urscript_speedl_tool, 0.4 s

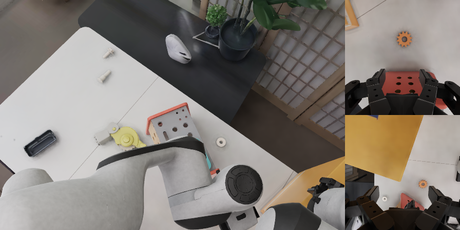R 286 665 17, 5 100 7, -53 8 -85, 85. L 125 848 58, 0 100 0, -92 0 -39, 58. Camera 1019, 0 94 34, 100 0 0

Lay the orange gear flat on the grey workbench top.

speedl(in_tool([0.000, 0.000, 0.000, 0.00, 0.00, 0.00]), a=5) # right
rq_move(0) # right
speedl(in_tool([0.113, 0.018, 0.203, 0.02, 0.01, 0.00]), a=5) # left
rq_move(53) # left
